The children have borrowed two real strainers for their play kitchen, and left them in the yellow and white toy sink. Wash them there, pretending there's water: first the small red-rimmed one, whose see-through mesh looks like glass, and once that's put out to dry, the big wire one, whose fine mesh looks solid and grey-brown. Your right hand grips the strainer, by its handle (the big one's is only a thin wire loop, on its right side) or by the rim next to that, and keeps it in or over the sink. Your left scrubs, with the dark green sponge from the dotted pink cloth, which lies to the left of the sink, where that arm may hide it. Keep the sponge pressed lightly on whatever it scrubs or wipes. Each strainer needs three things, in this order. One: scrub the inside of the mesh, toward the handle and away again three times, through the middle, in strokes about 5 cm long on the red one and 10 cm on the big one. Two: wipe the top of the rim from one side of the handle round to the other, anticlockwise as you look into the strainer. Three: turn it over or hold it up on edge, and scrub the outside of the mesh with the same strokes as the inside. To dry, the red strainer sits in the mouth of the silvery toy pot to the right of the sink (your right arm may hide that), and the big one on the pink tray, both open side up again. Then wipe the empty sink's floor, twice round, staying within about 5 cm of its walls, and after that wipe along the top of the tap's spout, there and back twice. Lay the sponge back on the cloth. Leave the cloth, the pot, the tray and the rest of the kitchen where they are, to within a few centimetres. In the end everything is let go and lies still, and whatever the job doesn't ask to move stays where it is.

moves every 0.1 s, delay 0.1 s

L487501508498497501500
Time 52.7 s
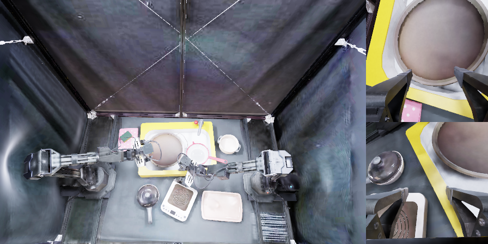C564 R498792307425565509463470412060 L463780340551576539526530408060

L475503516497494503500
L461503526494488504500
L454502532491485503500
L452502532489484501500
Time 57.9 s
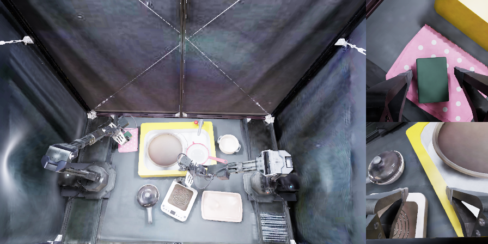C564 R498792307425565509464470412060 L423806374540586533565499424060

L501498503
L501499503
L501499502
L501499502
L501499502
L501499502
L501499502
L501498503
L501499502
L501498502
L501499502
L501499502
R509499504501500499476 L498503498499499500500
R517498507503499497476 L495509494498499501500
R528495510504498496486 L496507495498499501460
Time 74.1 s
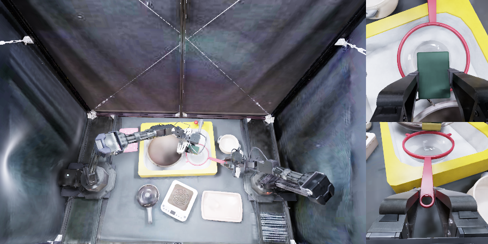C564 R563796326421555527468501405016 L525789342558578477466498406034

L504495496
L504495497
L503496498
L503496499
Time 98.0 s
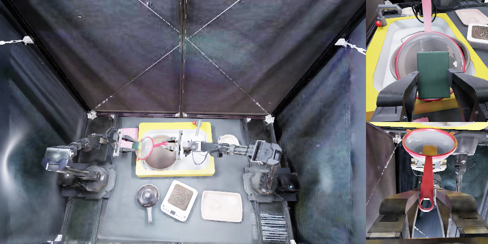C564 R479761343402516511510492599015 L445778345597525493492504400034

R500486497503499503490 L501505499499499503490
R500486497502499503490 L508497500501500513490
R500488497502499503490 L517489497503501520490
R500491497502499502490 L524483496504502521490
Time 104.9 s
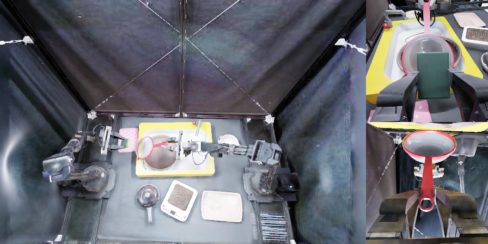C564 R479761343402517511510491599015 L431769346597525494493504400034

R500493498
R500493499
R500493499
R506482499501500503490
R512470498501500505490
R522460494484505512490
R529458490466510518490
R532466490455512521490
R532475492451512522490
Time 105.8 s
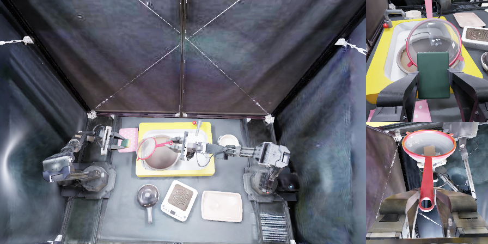C564 R486754341402508516518518597015 L431769346597525494493504400034

R533482496450513522490
R534486497450514523490
R537488497450514524490
R539491496450514525490
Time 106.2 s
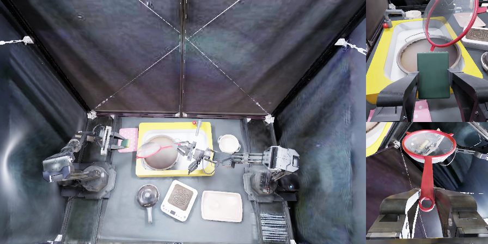C564 R497751338405498531520574564015 L431769346597525494493504400034

R542492496451514526490
R544494496451514527490
R546496496452514528490
R547498496453515529490
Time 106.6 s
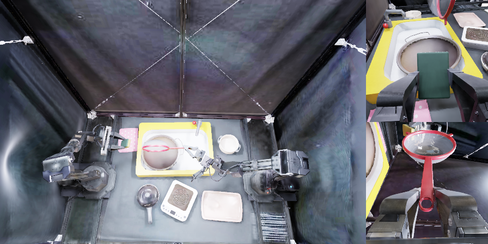C564 R510750334413495549499600508015 L431769346597525494493504400034

R549499494454515530490
R550501493454515530490
R550503493455515531490
R551505493455516531490
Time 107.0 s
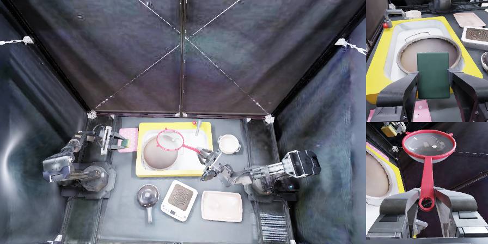C564 R526750331425499567461582458015 L431769346597525494493504400034

R551508492456517530490
R552511491455517529490
R552513489455520527490
R551516488454522525490
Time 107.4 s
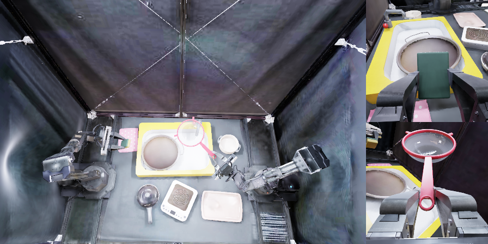C564 R543753326439513578427530438015 L431769346597525494493504400034

R554527487460528516490
R557535487465532507490
R556544489478538494490
R555549492488542485490
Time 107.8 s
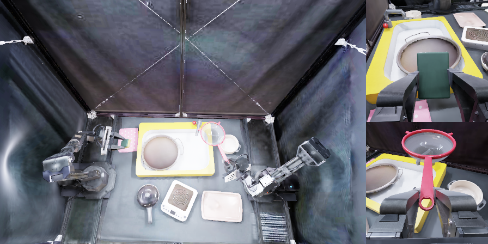C564 R563763322463543583407490464015 L431769346597525494493504400034

R542553497497533483490
R531553501502522486490
R518542504503512492490
R511533505502506495490
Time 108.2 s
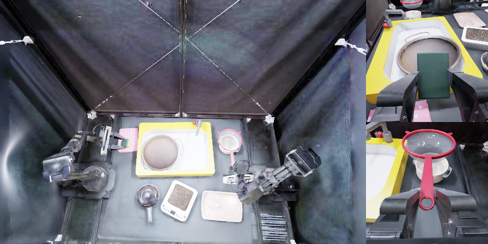C564 R576781319501551586400504499015 L431769346597525494493504400034

R503517503501503499490
R499506501500501501490
hold
R500499503
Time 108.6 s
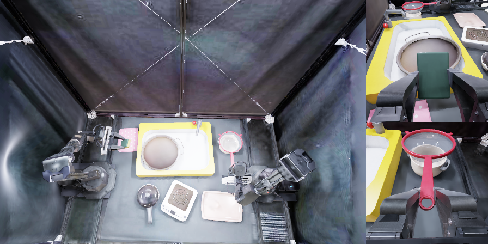C564 R577787319504552586400506501015 L431769346597525494493504400034

R501498503
R501498503
R500498503
R500498503
R501498503
R500499503
R501498503
R501498503
R501498503
R501498503
R501498503
R501499503
R500499502
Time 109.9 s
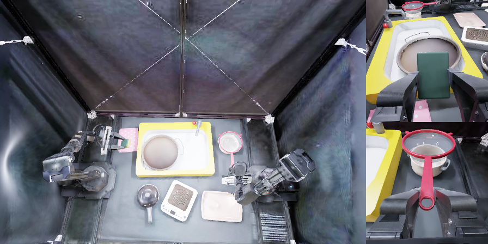C564 R577787319504551586400506501015 L431769346597525494493504400034

hold
hold
R504504506503501500490
R509508512505501501490
R509515512505500501490
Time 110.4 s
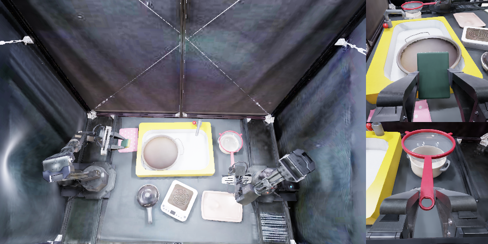C564 R577787321504550587400504502015 L431769346597525494493504400034

R507519510503499500490
R504516506
R504512504
R503507502
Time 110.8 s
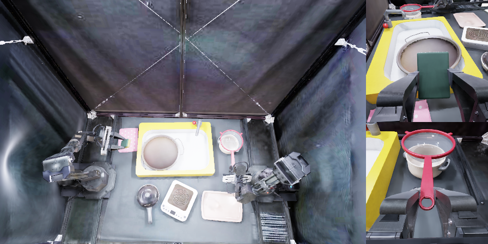C564 R579792323503547588400503502015 L431769346597525494493504400034

R503504501
R503502501501500499530
R503502501500500499530
R503502501500500499523
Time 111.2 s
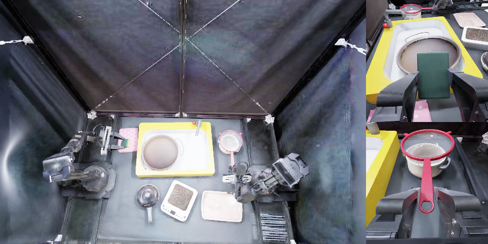C564 R579793323503547588400503502030 L431769346597525494493504400034

R503502501500500499505
R503501501
R503501501
R503501501
R497486495500499500500
R491471489500498502500
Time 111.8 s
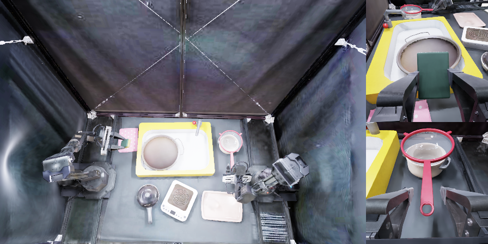C564 R579793323503547588400503502043 L431769346597525494493504400034

R472463494496493504500
R457463500492487505500
R442470510492480507500
R434476516494475508500
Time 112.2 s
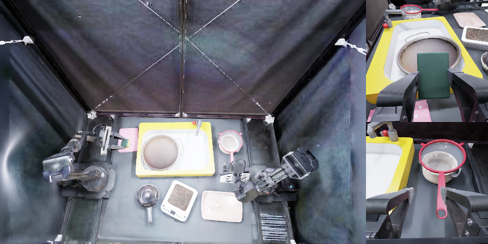C564 R569782322492552585400499491043 L431769346597525494493504400034

R430476519499471507500
R430473519503468506500
R430468518508464503482
R431464516512460501482
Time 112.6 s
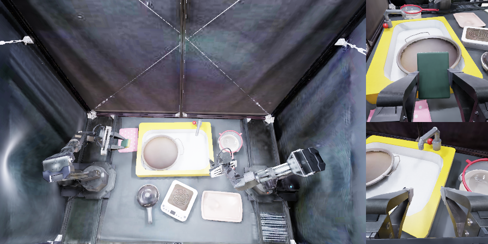C564 R546774329460552576410493457040 L431769346597525494493504400034

R432462510518456496490 L506501500502501508490
R434464504522453492500 L512501498505502516490
R437467495525452489500 L520501496507502522490
R442473492526452487500 L524501497507499523490
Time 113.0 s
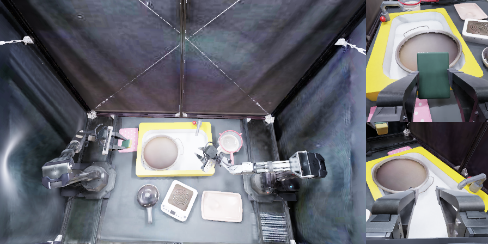C564 R523763333428542554445512417026 L434770345593537494492505400034

R450482488527453484500 L526499498506496520490
R456489487528453482500 L527498498505494516490
R464498489528454481500 L528498499503491512490
R470504491528455479500 L529498499501489509490
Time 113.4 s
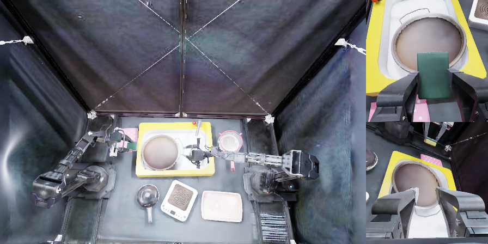C564 R506759330414547521505548412026 L443772342581558501496507400034

R478511498526457478500 L529499498500487505490
R484516502526458476500 L530501496499485502490
R495524515525459473500 L530502496498485499490
R504530525525460471500 L529503496497485498490
